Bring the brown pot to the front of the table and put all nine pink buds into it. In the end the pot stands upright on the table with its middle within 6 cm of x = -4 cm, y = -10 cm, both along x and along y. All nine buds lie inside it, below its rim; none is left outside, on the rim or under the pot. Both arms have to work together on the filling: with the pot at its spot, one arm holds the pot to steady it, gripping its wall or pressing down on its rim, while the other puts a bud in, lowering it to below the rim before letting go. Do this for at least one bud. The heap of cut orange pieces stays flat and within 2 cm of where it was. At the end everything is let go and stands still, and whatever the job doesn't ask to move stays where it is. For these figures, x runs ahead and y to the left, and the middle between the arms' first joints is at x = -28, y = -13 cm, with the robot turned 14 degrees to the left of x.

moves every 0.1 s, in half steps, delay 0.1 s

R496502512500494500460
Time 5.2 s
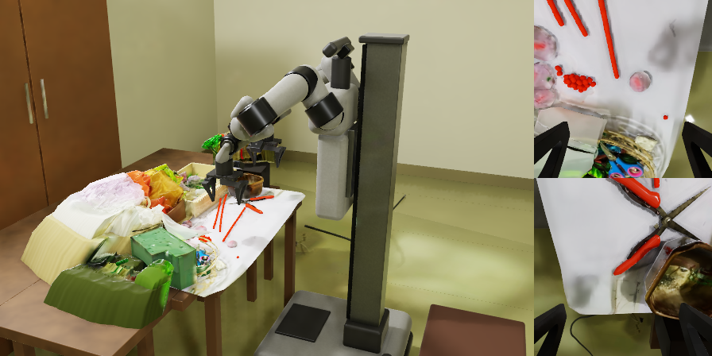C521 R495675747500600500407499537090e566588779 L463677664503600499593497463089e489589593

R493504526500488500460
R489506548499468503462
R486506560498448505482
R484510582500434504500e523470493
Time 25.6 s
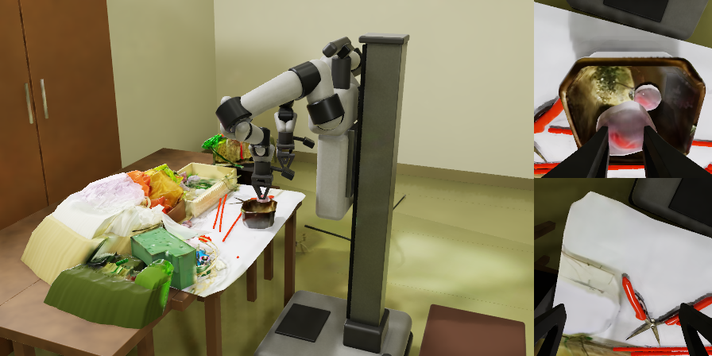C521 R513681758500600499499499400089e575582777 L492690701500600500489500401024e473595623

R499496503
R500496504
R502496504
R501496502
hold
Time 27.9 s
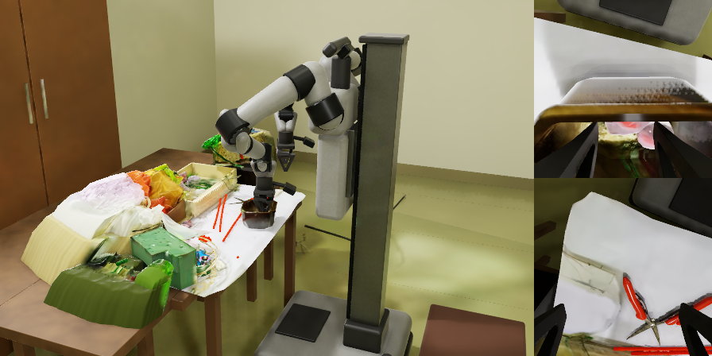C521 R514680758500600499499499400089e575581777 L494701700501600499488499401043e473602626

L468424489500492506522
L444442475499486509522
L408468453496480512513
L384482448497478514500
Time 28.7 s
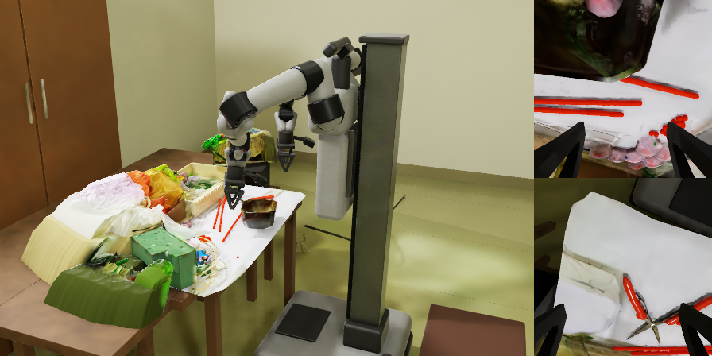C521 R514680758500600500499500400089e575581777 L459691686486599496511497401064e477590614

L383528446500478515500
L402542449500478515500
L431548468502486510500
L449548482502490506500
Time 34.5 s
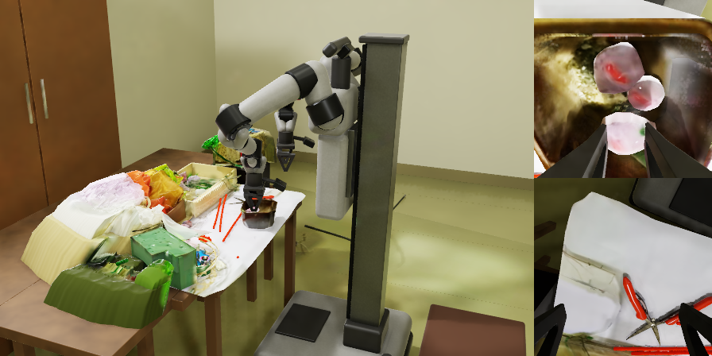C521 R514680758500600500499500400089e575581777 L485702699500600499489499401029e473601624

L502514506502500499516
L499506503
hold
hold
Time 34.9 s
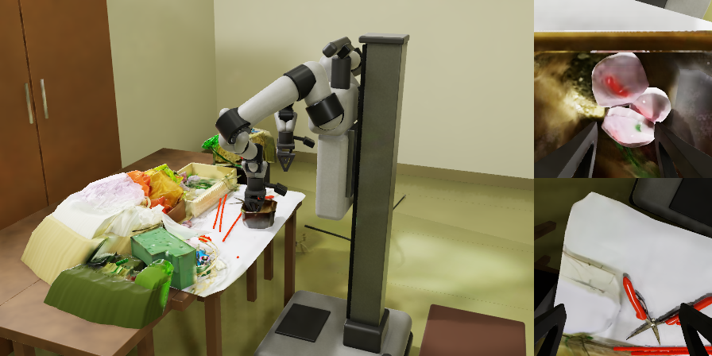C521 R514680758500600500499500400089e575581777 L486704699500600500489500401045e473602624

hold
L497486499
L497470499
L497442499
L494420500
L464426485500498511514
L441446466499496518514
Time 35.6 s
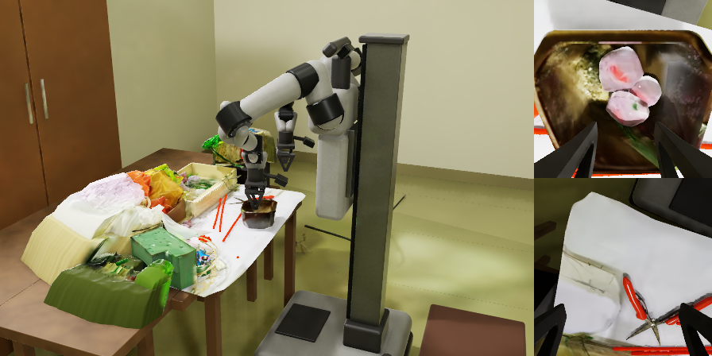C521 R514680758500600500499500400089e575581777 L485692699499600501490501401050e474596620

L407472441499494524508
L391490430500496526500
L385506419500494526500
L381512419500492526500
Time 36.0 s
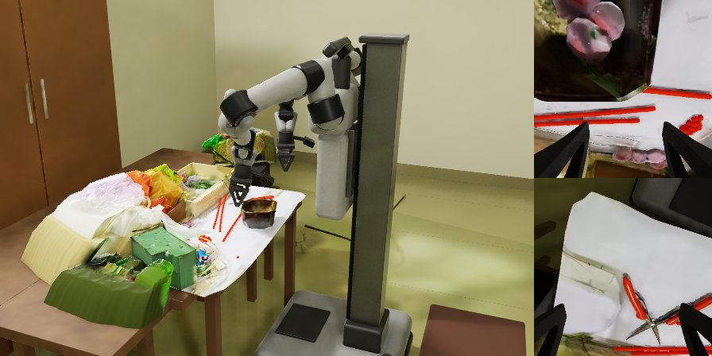C521 R514680758500600500499500400089e575581777 L465690687482598501493500400057e478588613

L381518421500492526500
L385522424499494524500
L395532433501494523500
L408540443501494523500
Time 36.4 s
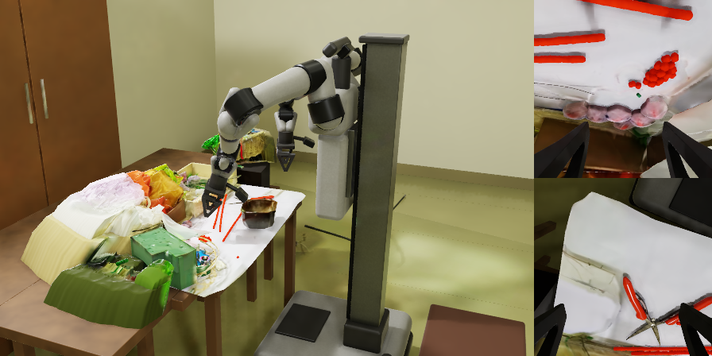C521 R514680758500600500499500400089e575581777 L441694673464593500497499400057e480588609

L433546463502496516500
L449546475502498510500
L471534497
L481520506
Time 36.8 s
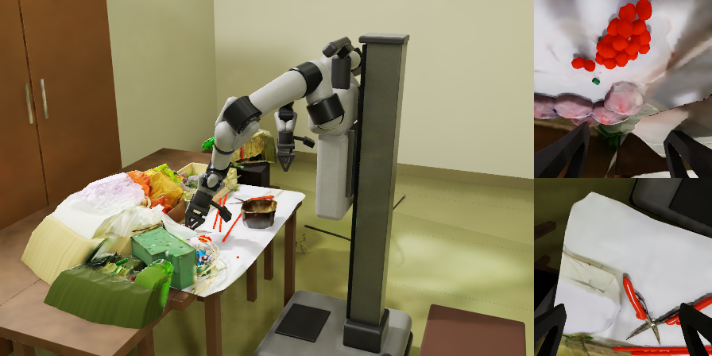C521 R514680758500600500499500400089e575581777 L430703665457590499500499400057e479593609

L489506511
L494500507
L496498506
L496496506
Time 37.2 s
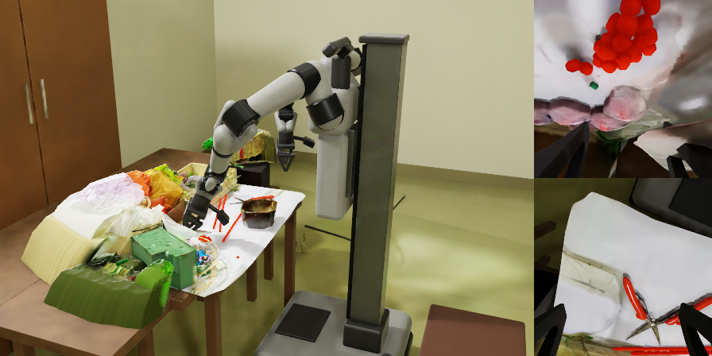C521 R514680758500600500499500400089e575581777 L429704666456590500500500400057e478595610

L496496506
L496496506
L498496505
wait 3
L503508501500492496500
L505516502500486489500
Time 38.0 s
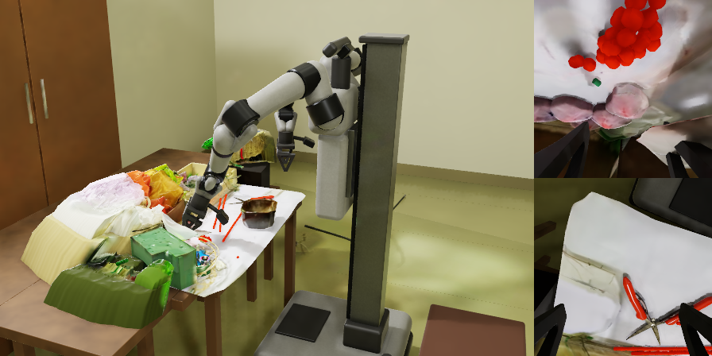C521 R514680758500600500499500400089e575581777 L429704667457590500500501400057e478595610

L504528498500478483500
L500534494499474481500
L500532494499482487500
L502528495498494496500
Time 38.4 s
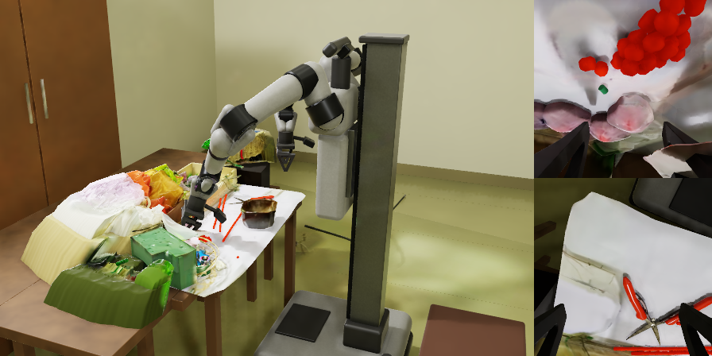C521 R514680758500600500499500400089e575581777 L428708667465594495515501401057e477599612

L504520494499498498460
L502510495499500498460
L498504496500500500465
L497502499500500500486
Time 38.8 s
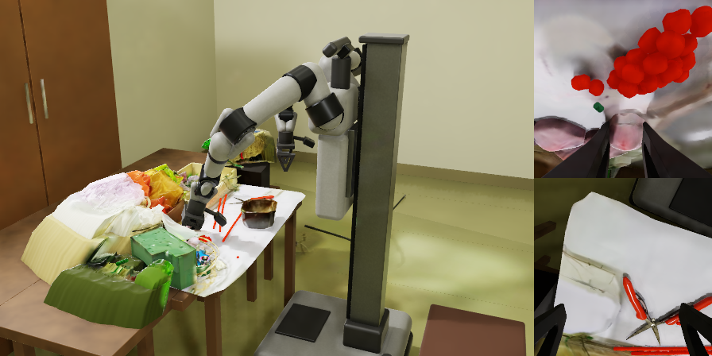C521 R514680758500600500499500400089e575581777 L428711666466594495515500401020e476601613

L499502498500500500489
L499500498500500500489
L502502499500500500489
hold
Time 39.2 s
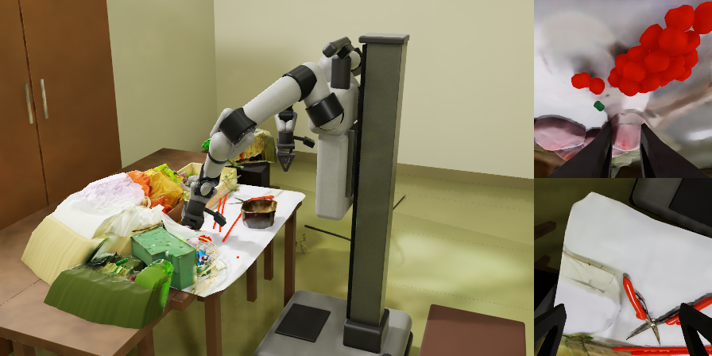C521 R514680758500600500499500400089e575581777 L428711666466594495515500401020e477599612

L501486497
L501470497
L515438505498502496490
L523410510498502494490
L559412528497508488490
L590428537497512482490
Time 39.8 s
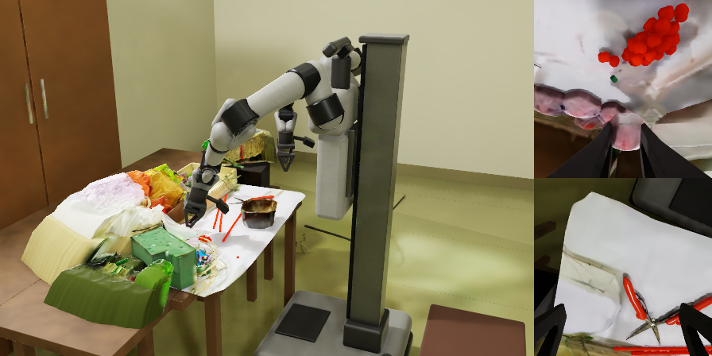C521 R514680758500600500499500400089e575581777 L432699669469595496513500401020e478593610

L620456546498514479490
L624472549499512481490
L626484550499512481490
L623484553499514481490
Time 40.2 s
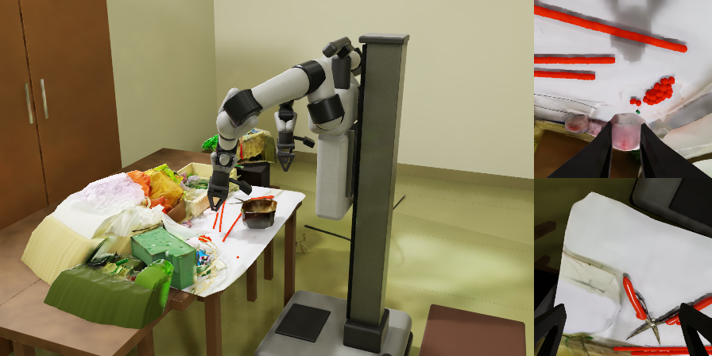C521 R514680758500600500499500400089e575581777 L454690679481598497504498400020e480587609

L627484558501514480490
L630484559501514482490
L623492553500512483490
L619498549500510485490
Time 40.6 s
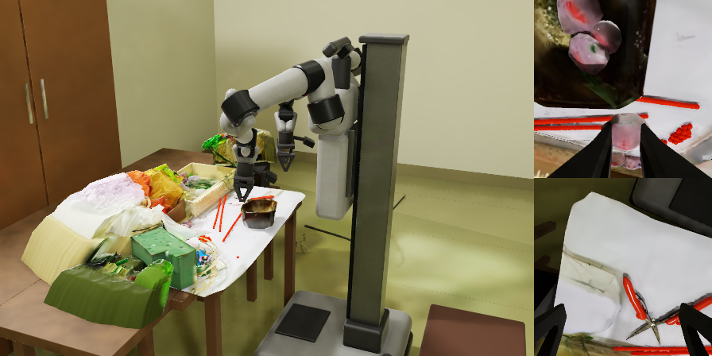C521 R514680758500600500499500400089e575581777 L480687692493600500494500400020e477590615

L599508537499508487490
L585516528498508490490
L549520515498504494490
L530520505
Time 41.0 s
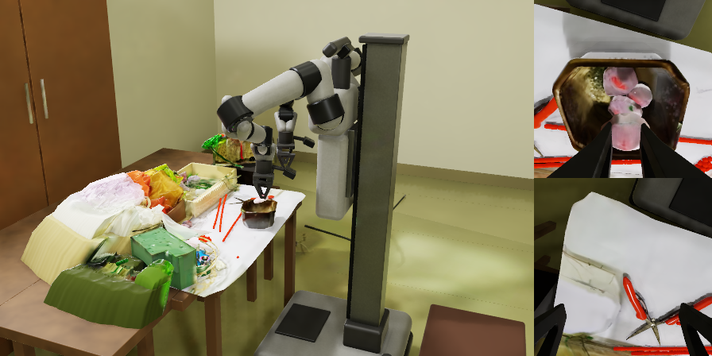C521 R514680758500600500499500400089e575581777 L495689699499600501489501401020e474595621

L513514499
L505508496
L502504495
L502504495
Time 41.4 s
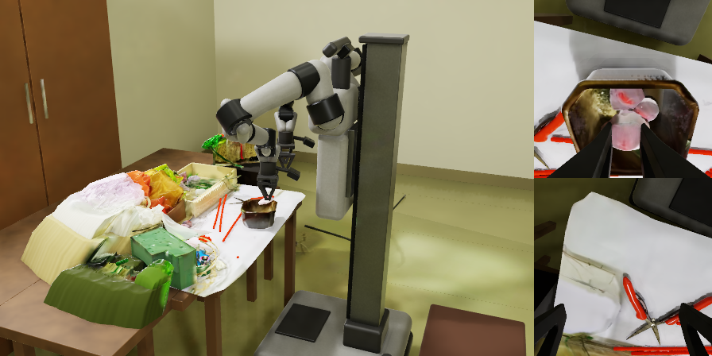C521 R514680758500600500499500400089e575581777 L497690700500600501489501401020e474597622

L502504495
L502504495
L500502496
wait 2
L500516496
L501532497
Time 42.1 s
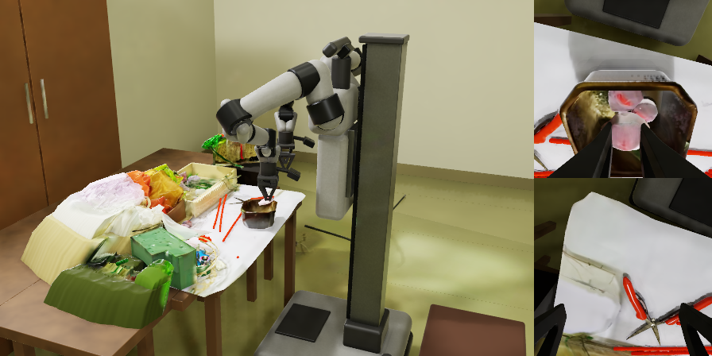C521 R514680758500600500499500400089e575581777 L497691699500600500489500401020e473598623

L502550499
L504556505
L503544503502500499519
L506528504502500499519
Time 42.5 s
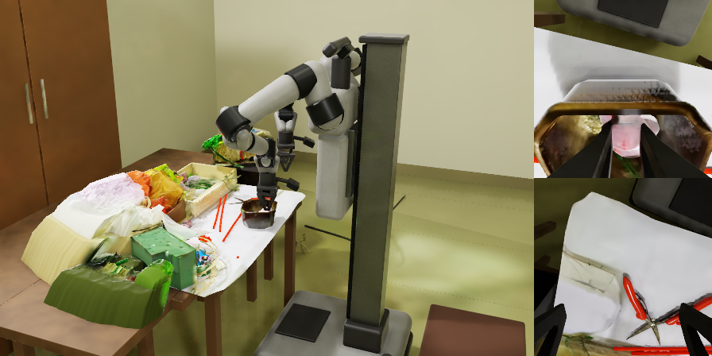C521 R514680758500600500499500400089e575581777 L497701698500600499489499401023e473603625

L503510507502500499515
L502504504
L502498504
hold
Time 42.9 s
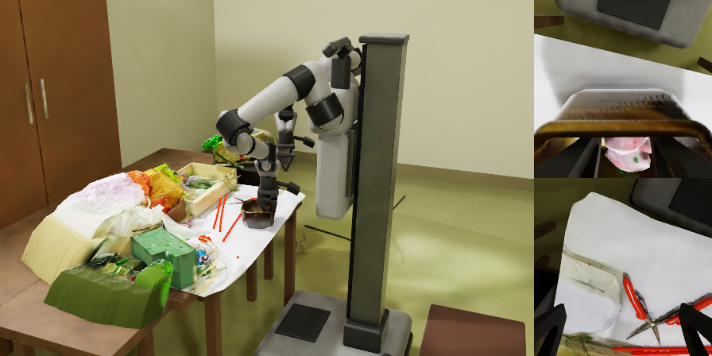C521 R514680758500600500499500400089e575581777 L497703698500600499489499401038e473604625

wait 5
L501484502
L500470500
L496444500
L484426498502500504500
L452434483503504507509
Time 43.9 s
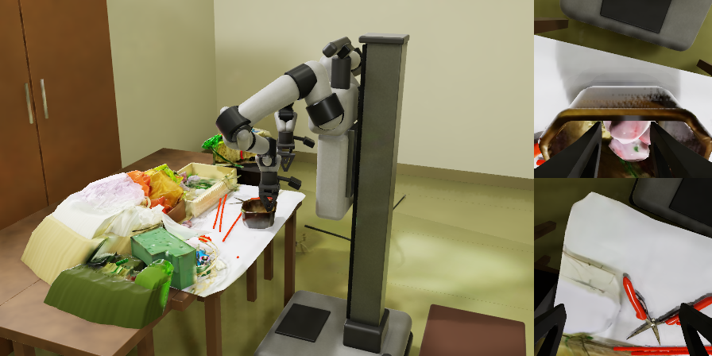C521 R514680758500600500499500400089e575581777 L498696699501600500489500401038e474601623

L424452466501508508509
L385476452500508511505
L367492448503508514500
L361504440503508514500
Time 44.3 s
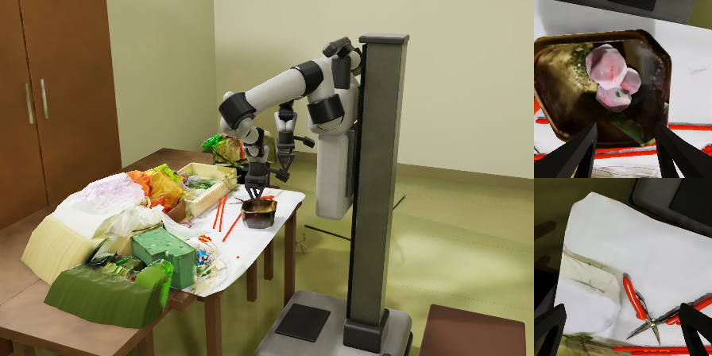C521 R514680758500600500499500400089e575581777 L480689692496600503481502402045e477590615

L364506441502510514500
L365506445502512516500
L368506446502512516500
L369510443502512514500
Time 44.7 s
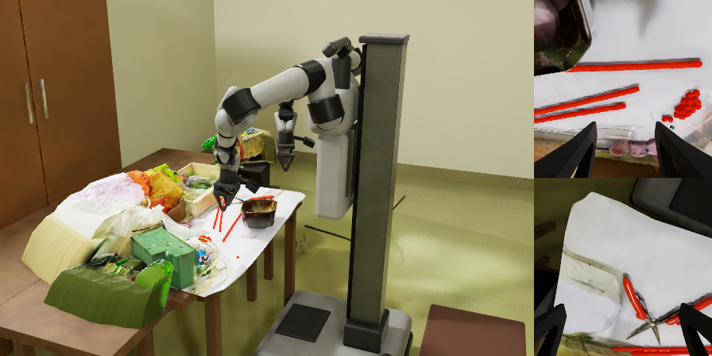C521 R514680758500600500499500400089e575581777 L458691682488599505473502404045e479587611

L370514445503510512500
L383526452503510512500
L402542460500512511500
L433550480500508504500
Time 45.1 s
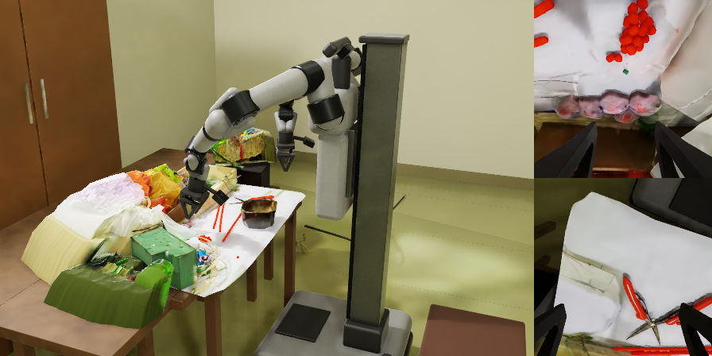C521 R514680758500600500499500400089e575581777 L431694671479597508465500406045e478589612

L451550492499504503500
L477538503
L491528504
L495512504
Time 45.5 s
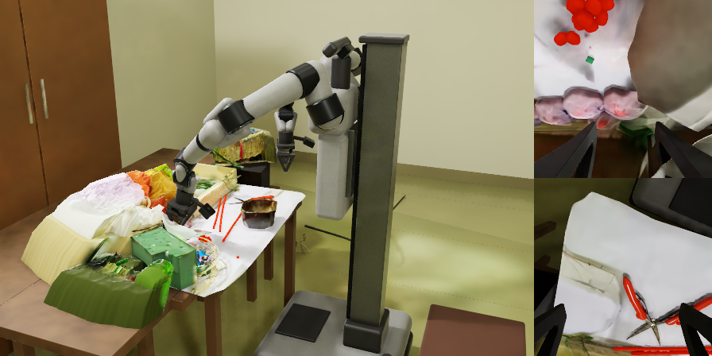C521 R514680758500600500499500400089e575581777 L423703669478597508463499407045e475596616

L494502500
L496498500
hold
L496498500
L496498500
hold
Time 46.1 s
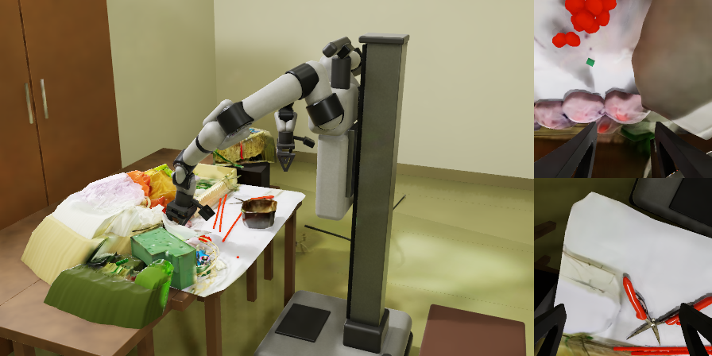C521 R514680758500600500499500400089e575581777 L422703669477597508463499407045e474597617

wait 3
L497510499
L496520500
L496532500
L495536504
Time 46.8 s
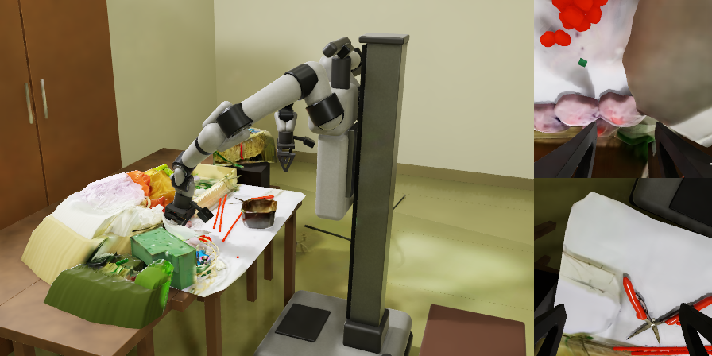C521 R514680758500600500499500400089e575581777 L421707669477597508462499407045e474599618

L495528504
L498520505
L498508505502500499464
L499504503502500499464
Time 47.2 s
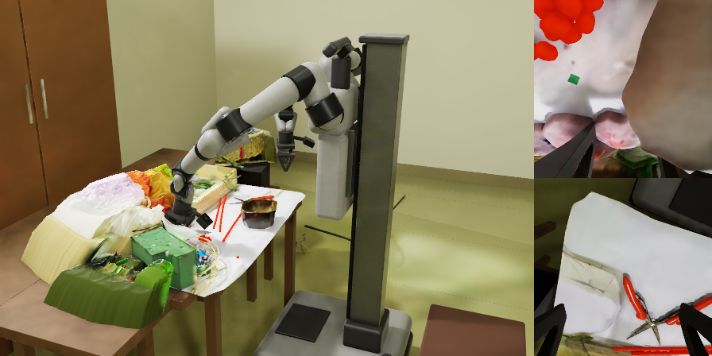C521 R514680758500600500499500400089e575581777 L421711669478597508462499407032e473603620

L498500501501500502477
L498500501501500502484
L500500500500500500484
L499500498500500500484
L500500500
L500484500
L502466499
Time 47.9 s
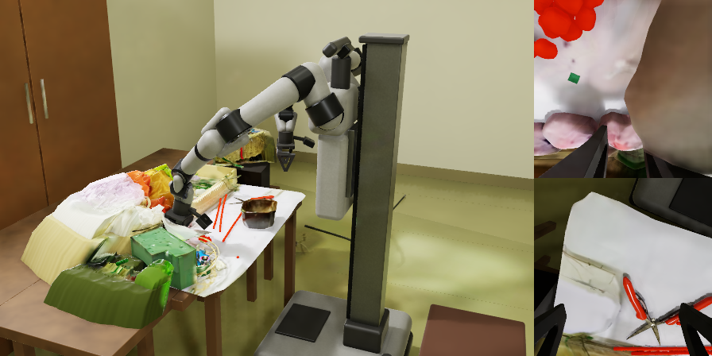C521 R514680758500600500499500400089e575581777 L421711670478597509462500407026e473602620

L518432508499496498490
L529402512498494496490
L569408530498488490490
L598428540495482487490
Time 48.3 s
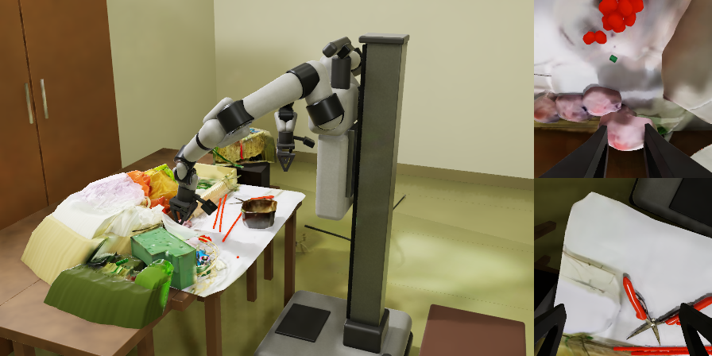C521 R514680758500600500499500400089e575581777 L426698673481598509466501406026e475595616

L624456551496484484490
L630474553496484484490
L630482553494484485490
L630482553494484485490
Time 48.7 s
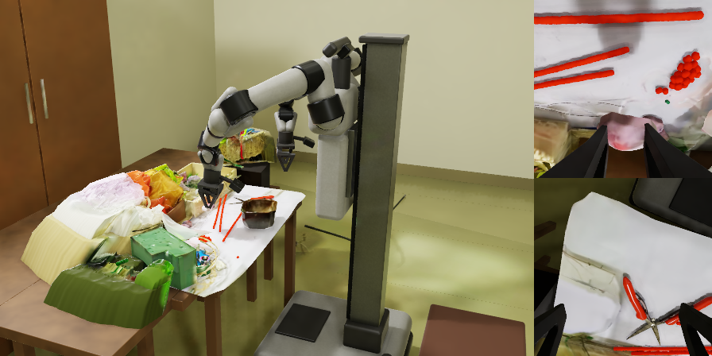C521 R514680758500600500499500400089e575581777 L451690684490599504478502403026e477588614

L625484557495486487490
L625490557495490489490
L605502546496494491490
L588512535497496493490
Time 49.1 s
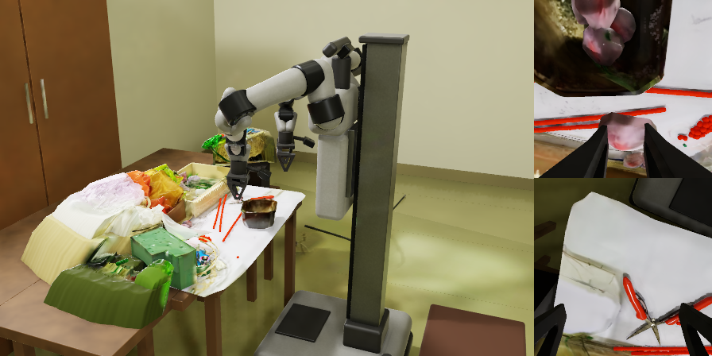C521 R514680758500600500499500400089e575581777 L476687697497600501488501401026e475590618

L554522517498496494490
L537524506
L513514501
L506506500
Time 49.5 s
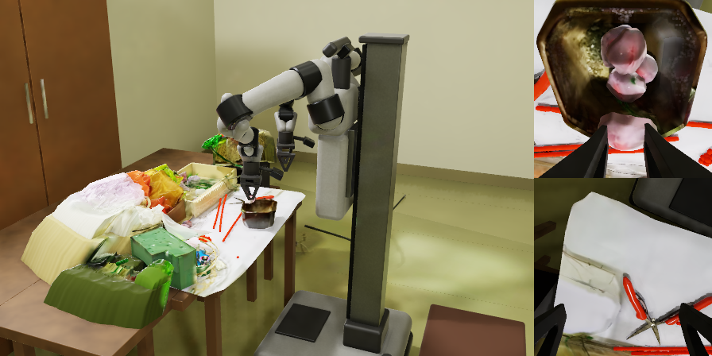C521 R514680758500600500499500400089e575581777 L483690700500600501490501400026e474593621

L503504497
L501504497
L503504497
L503504497
L500502496
hold
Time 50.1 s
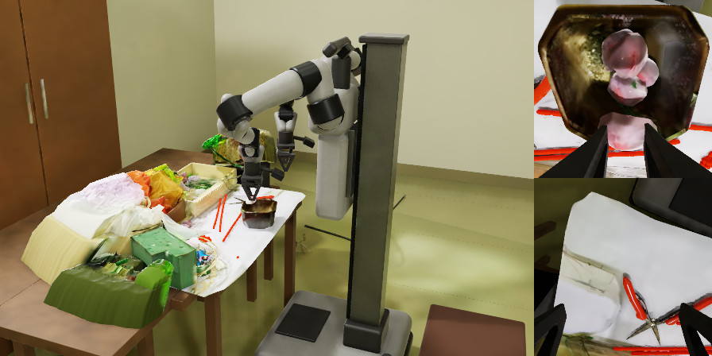C521 R514680758500600500499500400089e575581777 L483690700500600501490501401026e474594622

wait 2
L497514499
L496530500
L498546501
L503554503
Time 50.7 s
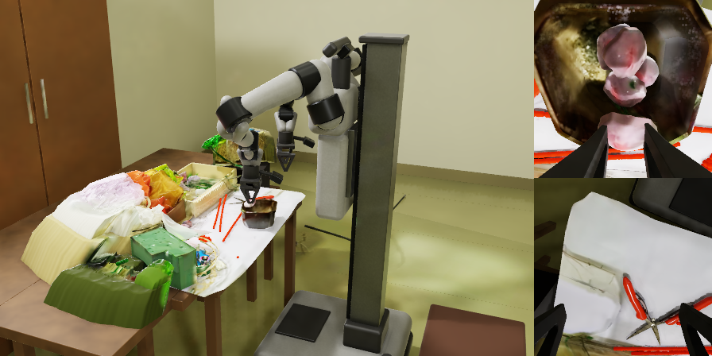C521 R514680758500600500499500400089e575581777 L482694699499600500490500400026e473596622

L503542503499502498514
L507528501499502498513
L504510505502500499511
L503504503
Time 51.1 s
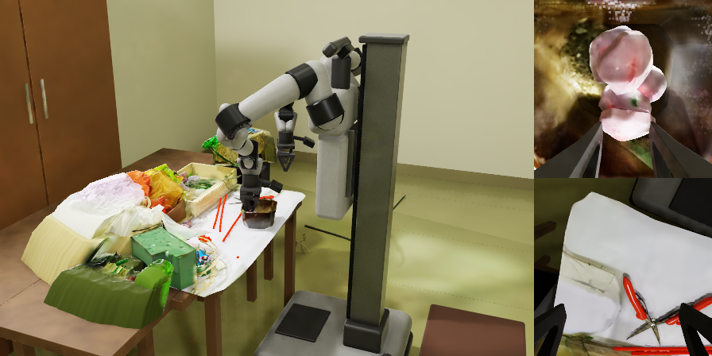C521 R514680758500600500499500400089e575581777 L482701699500600499490499401037e473600624

hold
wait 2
L501484502
L500466500
L493442499501504502500
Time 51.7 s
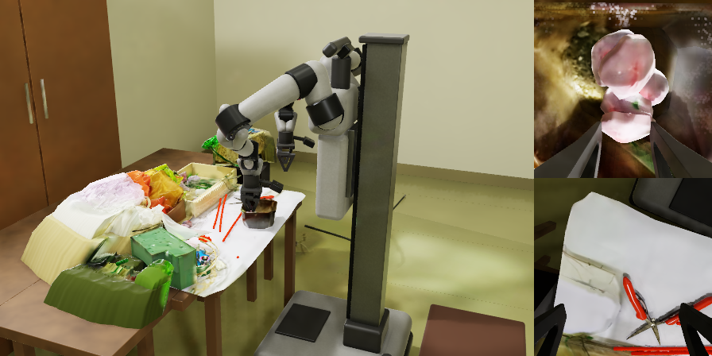C521 R514680758500600500499500400089e575581777 L483700699501600500490500401038e473599623

L481426495502506504500
L436438476509520511519
L403458458512534519519
L372484440511534521511
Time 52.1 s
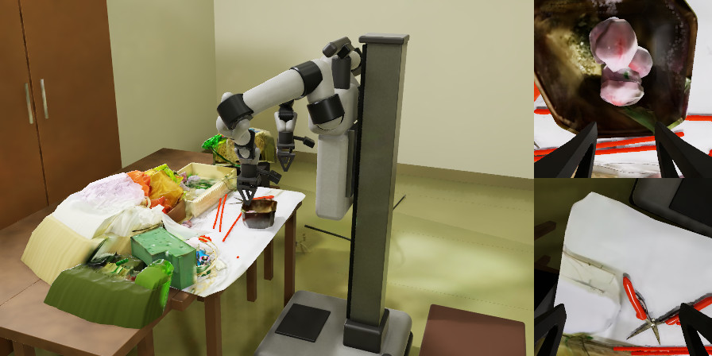C521 R514680758500600500499500400089e575581777 L475690695496600505474504404054e475591618

L361498436511532521500
L362508437508532520500
L367514438508530520500
L374522450509532522500
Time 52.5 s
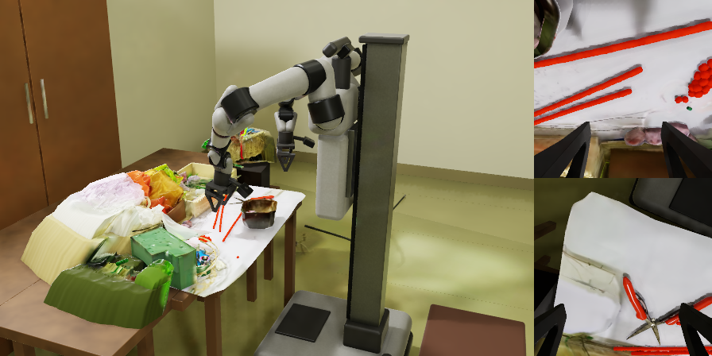C521 R514680758500600500499500400089e575581777 L451692684485598513453505412055e478587614

L386534454507534523500
L421548472502526516500
L445550492502518510500
L471538514504510505500
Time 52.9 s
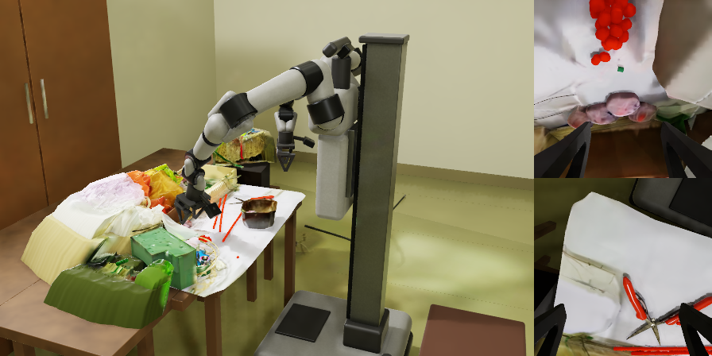C521 R514680758500600500499500400089e575581777 L429700674475595520435499424055e476592615

L485526517
L492510512
L494498511
L493492509
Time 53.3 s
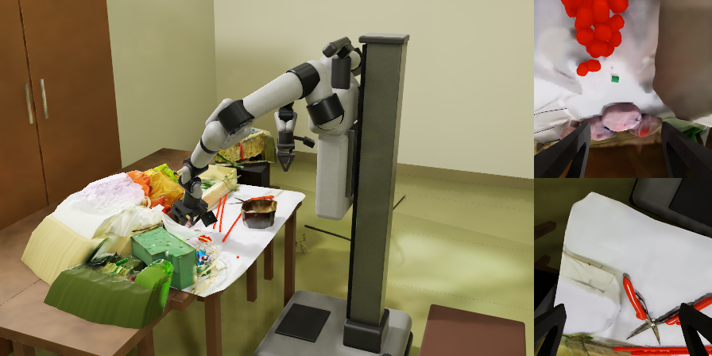C521 R514680758500600500499500400089e575581777 L428705675475594521434499425055e475596617

L494494507
L494494507
L493494509
L496494506
L499498503
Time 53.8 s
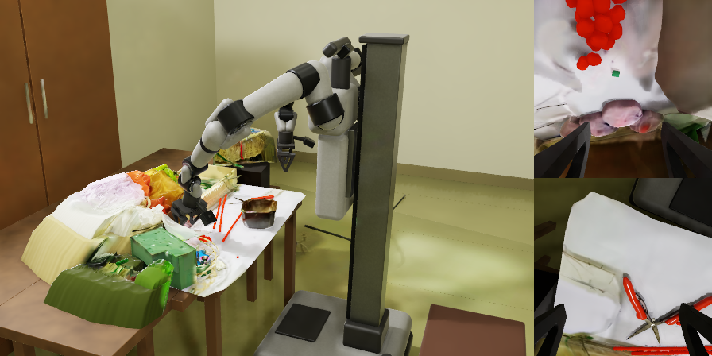C521 R514680758500600500499500400089e575581777 L427704676474594522434499425055e475596617

hold
hold
L495508504
L493518505
L492530507
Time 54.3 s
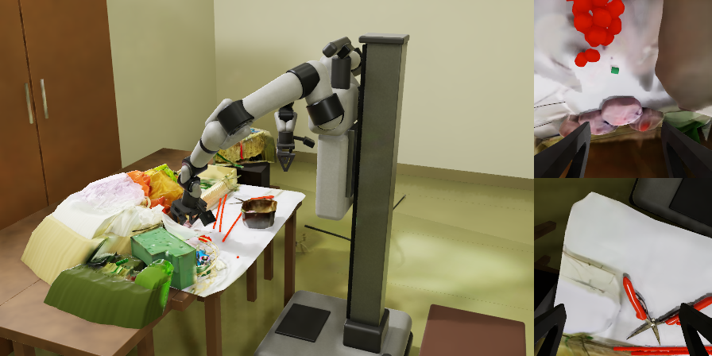C521 R514680758500600500499500400089e575581777 L426705676473594522434499425055e474597618

L495538509
L497530508
L499522507
L500512504499500498460
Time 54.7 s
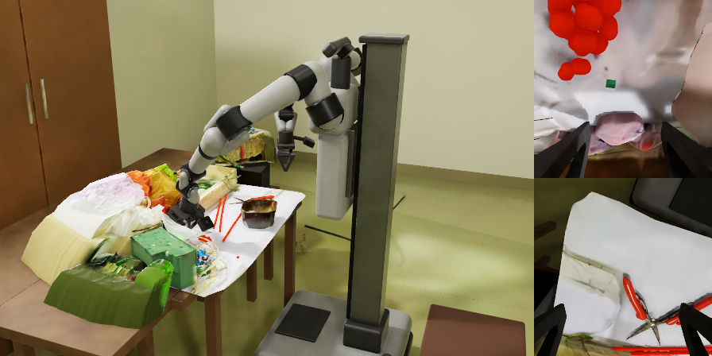C521 R514680758500600500499500400089e575581777 L425710677474594522434499425055e473601620

L499506503500500500460
L501502502500500500467
L502504499499500498487
L502502499499500498488
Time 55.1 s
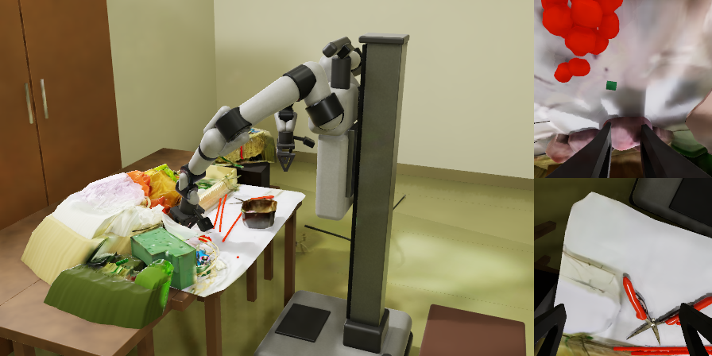C521 R514680758500600500499500400089e575581777 L424711678474594522434499425021e473602621

L502502499500500500488
hold
L502502499
L501484497
L502466499
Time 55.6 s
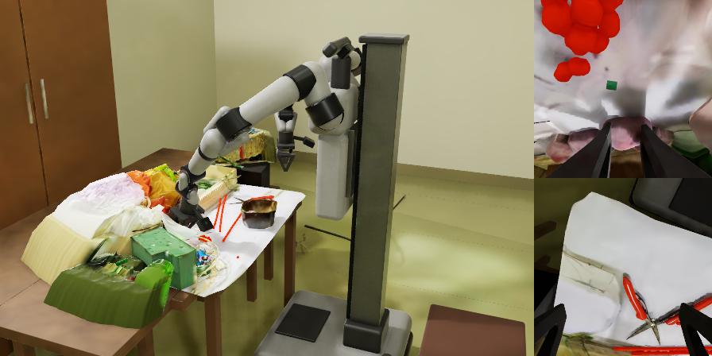C521 R514680758500600500499500400089e575581777 L425711678474594522434499425021e473600621

L520432507495510498490
L531402511489518500490
L569406530482540499490
L602428543475556497490
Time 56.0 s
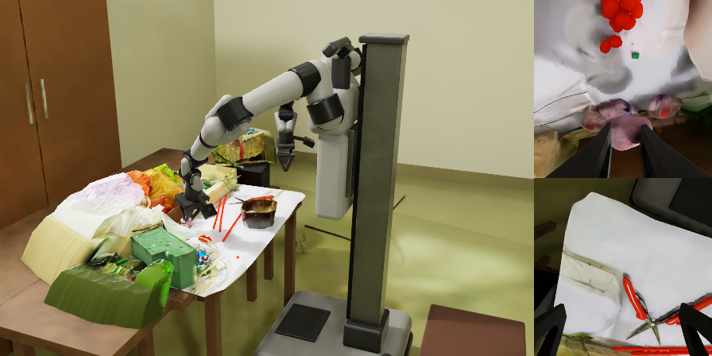C521 R514680758500600500499500400089e575581777 L431698681478596520426497433021e474593620

L624456551474560495490
L635470566480558493490
L635480562480556493490
L636482557479558491490
